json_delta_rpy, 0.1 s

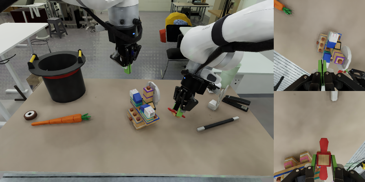R 380 -172 102, -27 30 -91, -95 -21 21, 31. L 431 34 271, 5 -3 -100, 73 -68 6, 0. Camera -64 7 562, 78 -1 -62, -1 -100 1

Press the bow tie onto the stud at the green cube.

{"right": {"position": {"x": 3.6, "y": 1.0, "z": 1.2}, "rotation": {"roll": 1.1, "pitch": 2.1, "yaw": -1.5}, "grip": 0.00}, "left": {"position": {"x": 0.8, "y": -13.7, "z": -2.5}, "rotation": {"roll": 0.5, "pitch": 0.7, "yaw": -2.5}}}
